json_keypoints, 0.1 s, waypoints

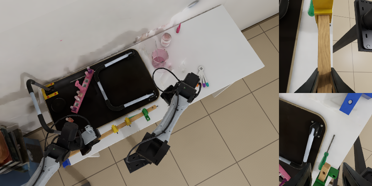R 190 -460 170, 27 14 -95, -91 -29 -30, 44. L 176 -77 113, -10 -66 -75, -98 -4 18, 16. Camera 15 -224 1249, 23 -12 -97, -45 -89 0
{"right": {"points": [157.0, -477.1, 284.1, 219.1, -451.1, 179.7, 160.8, -469.5, 160.2]}, "left": {"points": [188.3, 1.3, 202.9, 158.1, -78.2, 116.3, 193.5, -76.6, 109.9]}}

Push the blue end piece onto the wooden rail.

{"right": {"points": [174.3, -487.0, 286.9, 221.9, -476.5, 172.7, 158.6, -482.0, 163.8]}, "left": {"points": [188.1, 1.0, 203.6, 166.2, -78.3, 115.6, 185.9, -77.3, 112.2]}}
